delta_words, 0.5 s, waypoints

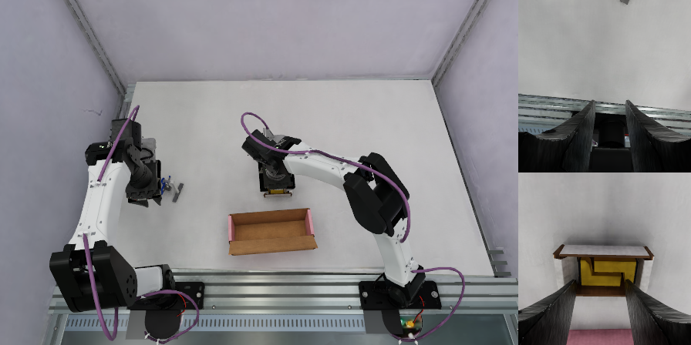R 17 915 472, -1 94 35, 100 -1 6, 47. L -310 799 382, -3 98 21, 99 1 12, 29. Camera 946, -3 87 50, 100 4 0

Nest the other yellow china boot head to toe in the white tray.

R up 40 tipaway 0 close 1 L right 0 open 1
